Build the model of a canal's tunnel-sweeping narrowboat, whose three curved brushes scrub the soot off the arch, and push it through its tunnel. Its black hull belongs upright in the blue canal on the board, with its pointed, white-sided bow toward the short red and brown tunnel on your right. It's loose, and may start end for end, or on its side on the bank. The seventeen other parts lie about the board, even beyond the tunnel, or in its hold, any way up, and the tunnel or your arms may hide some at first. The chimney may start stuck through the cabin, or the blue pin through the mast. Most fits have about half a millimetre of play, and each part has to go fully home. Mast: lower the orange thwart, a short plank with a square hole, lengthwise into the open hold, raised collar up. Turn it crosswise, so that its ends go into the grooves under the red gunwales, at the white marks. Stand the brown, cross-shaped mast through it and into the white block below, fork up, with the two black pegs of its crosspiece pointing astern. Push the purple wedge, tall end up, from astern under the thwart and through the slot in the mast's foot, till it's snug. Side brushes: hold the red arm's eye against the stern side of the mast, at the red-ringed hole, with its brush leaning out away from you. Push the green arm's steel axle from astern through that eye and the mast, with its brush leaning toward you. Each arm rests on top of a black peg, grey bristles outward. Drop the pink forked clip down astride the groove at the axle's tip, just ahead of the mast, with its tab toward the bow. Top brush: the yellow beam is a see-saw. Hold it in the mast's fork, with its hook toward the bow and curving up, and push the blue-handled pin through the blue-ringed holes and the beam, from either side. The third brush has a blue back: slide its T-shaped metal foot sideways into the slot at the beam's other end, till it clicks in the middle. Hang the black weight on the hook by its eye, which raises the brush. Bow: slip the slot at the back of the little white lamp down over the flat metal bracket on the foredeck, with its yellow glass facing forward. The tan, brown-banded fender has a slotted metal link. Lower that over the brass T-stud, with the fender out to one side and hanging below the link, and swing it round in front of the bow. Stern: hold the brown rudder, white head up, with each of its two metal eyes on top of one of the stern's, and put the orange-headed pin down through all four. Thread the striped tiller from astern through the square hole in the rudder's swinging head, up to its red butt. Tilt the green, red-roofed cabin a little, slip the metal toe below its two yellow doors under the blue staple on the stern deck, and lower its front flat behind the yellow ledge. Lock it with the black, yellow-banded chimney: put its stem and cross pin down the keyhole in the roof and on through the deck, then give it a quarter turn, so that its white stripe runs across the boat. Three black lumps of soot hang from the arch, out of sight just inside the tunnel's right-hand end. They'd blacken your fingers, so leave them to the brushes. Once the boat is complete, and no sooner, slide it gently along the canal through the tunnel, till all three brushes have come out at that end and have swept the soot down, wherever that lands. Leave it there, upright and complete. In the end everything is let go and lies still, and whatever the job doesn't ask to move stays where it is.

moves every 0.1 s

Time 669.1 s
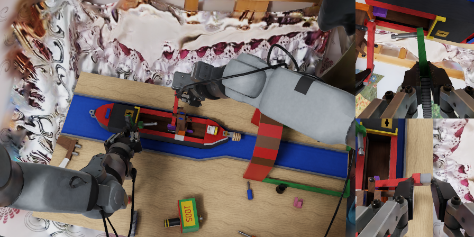C566 R503754382455583535519471594022e600653300 L477757360516555582403523504010e426632287

L487506519521508512491e418587492
L488508515520506512491e446575496
L492511509516505510491e468559500
L497513502511504507491e485540502
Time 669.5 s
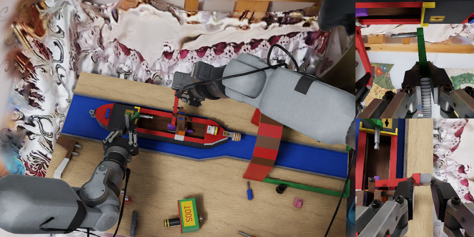C566 R503754382455583535519471594022e600653300 L475759365518538591402506517010e407655286

L499510500505502504491
L502506500502501502491
L505502501e491515496
L506502500502502501491e487520493
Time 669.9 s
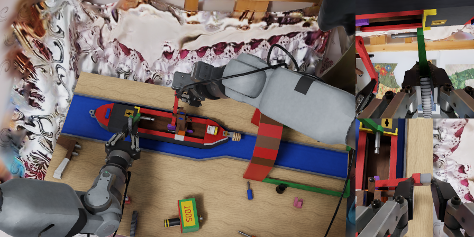C566 R503754382455583535519471594022e600653300 L476762364519535592402502519010e405661286

L504502500
L503502500
L502500501e493510495
Le492509494
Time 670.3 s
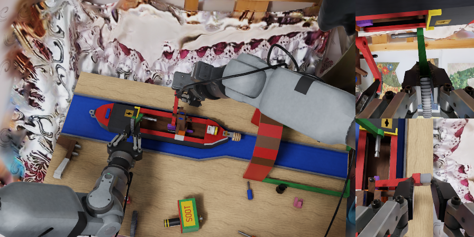C566 R503754382455583535519471594022e600653300 L477762364519534592402501520010e403665285

hold
hold
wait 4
R501502499 L503500499
R503503499500500501490 L507500498
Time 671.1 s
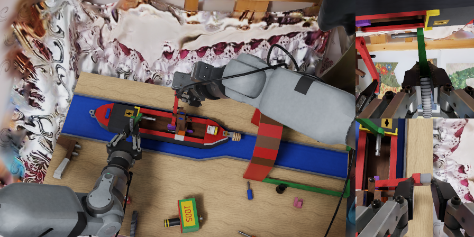C566 R503754382455582535519471594022e600654300 L477762364519534592402501519010e402667284

R505505499 L513500497501500501491e496517499
R507506500500500502490 L516499495e494523497
R504504499 L516501494
R503503500 L516499495
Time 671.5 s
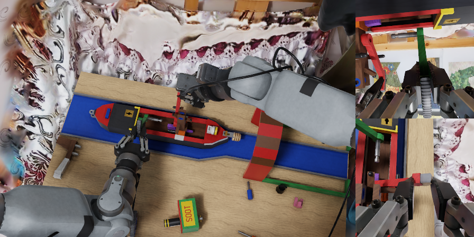C566 R505755382453581535520471594022e602655300 L482762363518533593402500519010e402673285

L512499497e496516497
L510499497e492520493
L507501497
L510499497500500500491
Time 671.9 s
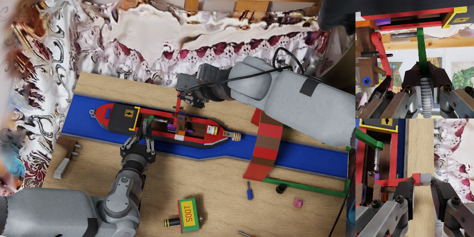C566 R505755382453581535520472594022e602655300 L486762362518533593402500519010e401677284

L509499497
L507499498e495514494
L506500498e493517492
L504501498
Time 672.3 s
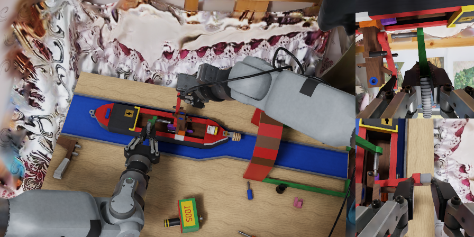C566 R505755382453581535520471594022e602655300 L488762362518534593402499519010e401681284

L507499498
L505499498
L504499499e499505499
Le498505498
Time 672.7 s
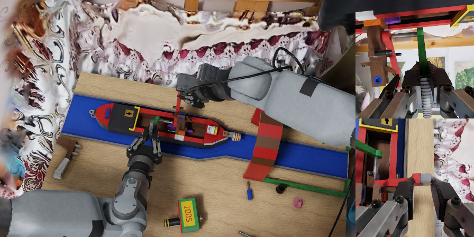C566 R505755382453581535520471594022e602655300 L490762362518533592402499519010e401682284

hold
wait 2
L501499499
L503499499
L503500499
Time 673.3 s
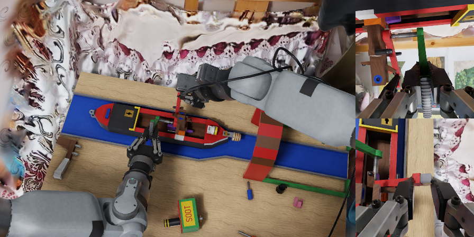C566 R505755382453581535520471594022e602655300 L490762362518533593402499519010e401683284

L504500499e499509498
L504500499e499510498
L504500499
L505500499
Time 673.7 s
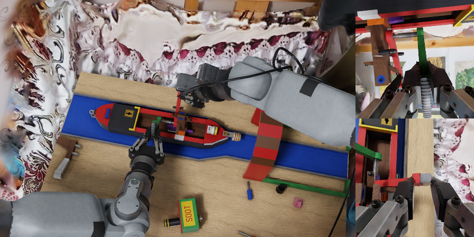C566 R505755382453581535520471594022e602655300 L491762361518533593402499519010e401685283

R500501499 L507501498
R500500499 L505500498
R500500500 L504500499e500508499
L504500499e500509498
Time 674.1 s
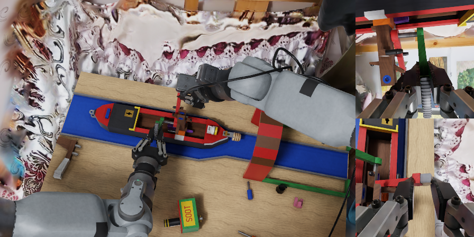C566 R505755382453581535520472594022e602655300 L493762361518533592402499520010e402687284

L504500499
L503500500
L506500499
L507500499
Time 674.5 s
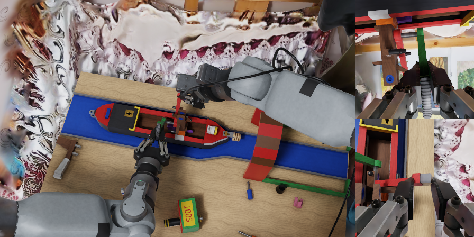C566 R505755382453581535520472594022e602655300 L494762360518533593402499519010e402688284

L508500499
L505500499
L503500500e500507498
L502500500e499507498
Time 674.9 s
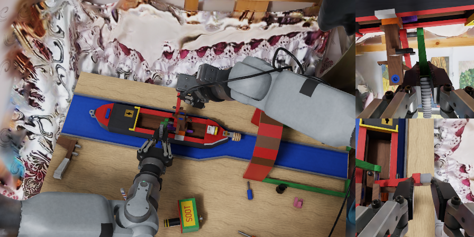C566 R505755382453581535520472594022e602655300 L496762360518534592402499520010e403689285

hold
hold
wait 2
R500500500500500500514
R500500500500500500513
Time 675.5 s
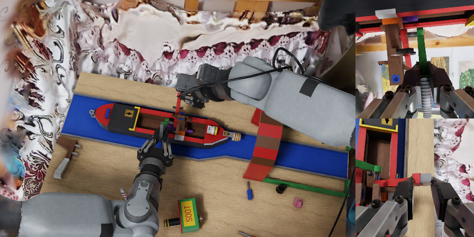C566 R505755382453581535520471594026e602655300 L496762360518533592402499519010e403690285

R500500500500500500511
hold
hold
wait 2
R502497498 L502500499501500500491
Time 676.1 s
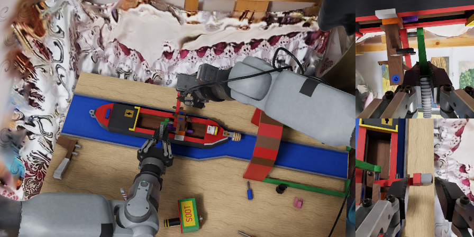C566 R505755382453581535520472594033e602655300 L496762360518533593402499519010e403690285

R504493496 L503500499502499501491
R507488495 L505501498
R507487494 L505501498
R505489495 L504501499
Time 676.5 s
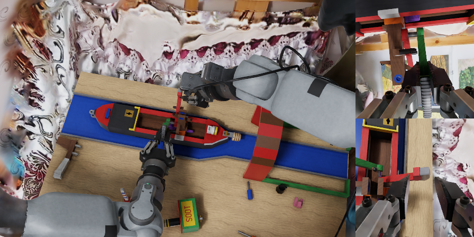C566 R507751380453581535520471594033e605652298 L498762360517532593402498518010e405692286

R504492495 L504500499
R503493495 L505500499e500506498
R503493496 L504500499e499507498
R502496497 L502501499
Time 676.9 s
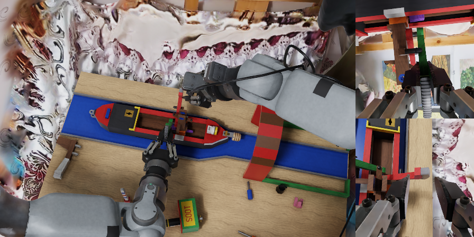C566 R508749379453581535520471594033e606650297 L499762359517532593402498519010e406693287

R501498498e497492498 L502500499
Re496492499 L504500499
L506500499
L506501499
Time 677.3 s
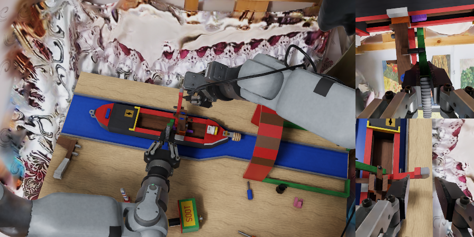C566 R509748379453581535520471594033e606649296 L501762359517532593402498518010e407694287

L504501499
L502500499
hold
hold
R502492497502500502500
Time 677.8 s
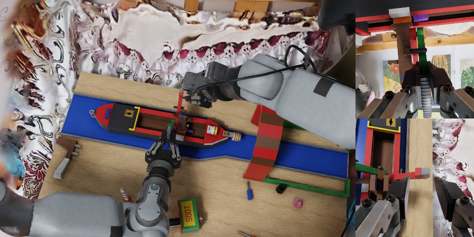C566 R508748378453581535520471594033e607648295 L501762359517532593402498518010e407694288

R505484494503499504500
R512470485506498508500
R517460478509497511500
R522460469510498514500
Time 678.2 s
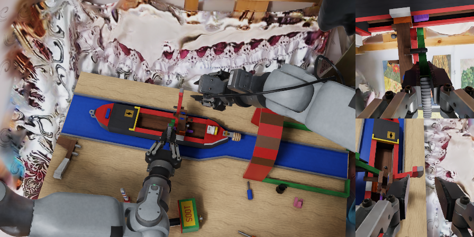C566 R514735373442570542522464591033e621647285 L501762359517532593402498518010e407694288

R522465464509499516500
R522477463506500514500
R519483467505501512500
R516486471505502511500
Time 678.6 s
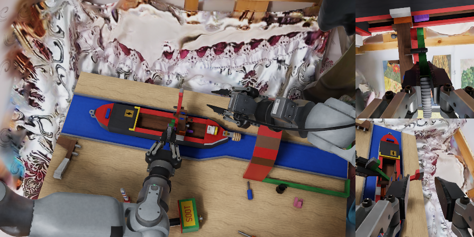C566 R524724361431553549531460586033e640653267 L501762359517532593402498518010e407694288

R518490471504503511495
R519492469504504512495
R518494471503504511500e525528455
R518498470502504511500
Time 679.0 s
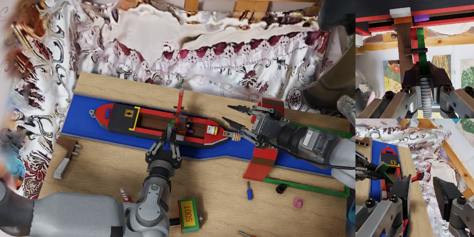C566 R532721351427538556542461582029e651663250 L501762359517532593402498518010e407694288

R519498470502506512500
R518500472501506511500
R517503471501506511495
R520504471501508511495
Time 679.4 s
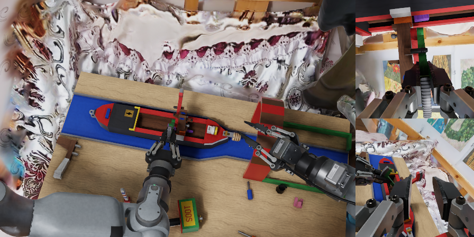C566 R540720340427525564556467576026e657673230 L501762359517532593402498518010e407694288

R518506474499507510500
R516506474499507510500
R520508473499509510500
R516510476498508509500
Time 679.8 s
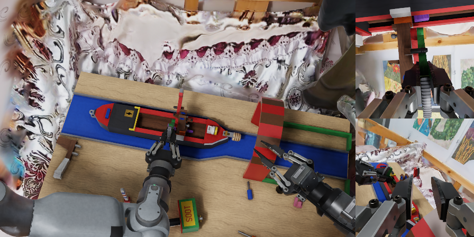C566 R549722331432516572568476569025e657682211 L501762359517532593402498518010e407694288

R516511477498509509495
R519513475498511509495
R515513479497509507500
R514514479496509507500
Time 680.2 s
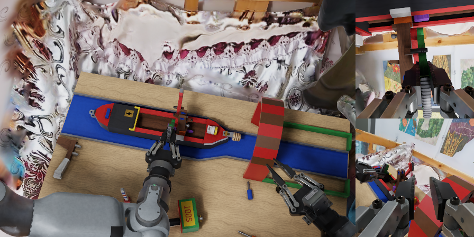C566 R556726323441510580579485560020e653685195 L501762359517532593402498518010e407694288

R518516477496512508500
R514516481496510507500
R513517482496510506500
R517520481495513506500
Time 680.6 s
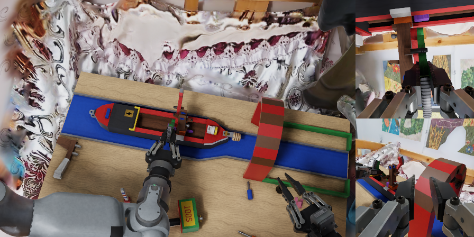C566 R563732316454510588589495546020e649686184 L501762359517532593402498518010e407694288

R512517484495510505500
R511517485496510505500e489504481
R516522483495514505500
R511519487495510504500
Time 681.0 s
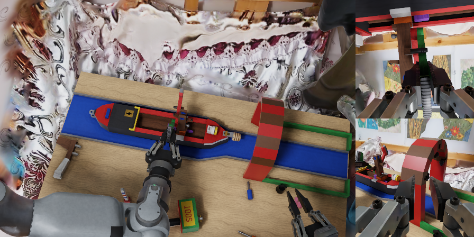C566 R569740310469514594595504531020e644688176 L501762359517532593402498518010e407694288

R509518489496509503500
R515523488495514503500
R510519490495510503500
R508521492495510502500e483518483
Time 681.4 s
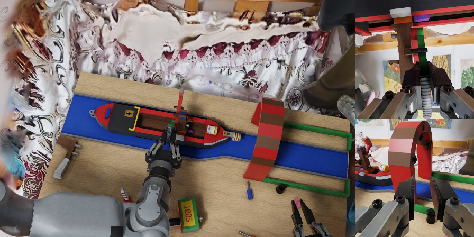C566 R574747306483519597598508515020e640692171 L501762359517532593402498518010e407694288

R513527491494514501500e475528478
R508521493495510502500
R506522495496510501500
R511530495494514499500
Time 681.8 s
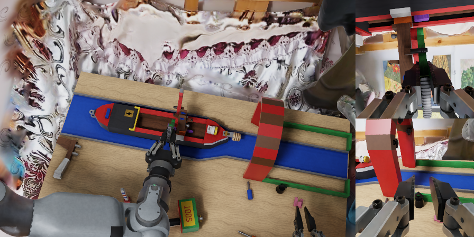C566 R579757304500525597600509497020e632702165 L501762359517532593402498518010e407694288

R507526495495510500500
R505524499496509499500
R508530500494512498500
R506529500495510499500
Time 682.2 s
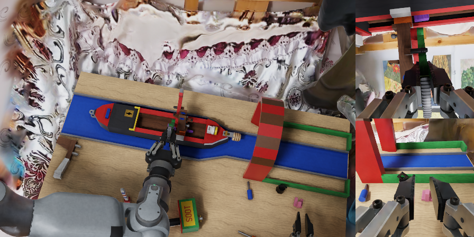C566 R582768303516532593598506481020e621714161 L501762359517532593402498518010e407694288

R503523502497507499500
R503523502496506498500e475523497
R502520502497505498500e477521498
R503516502498504498500
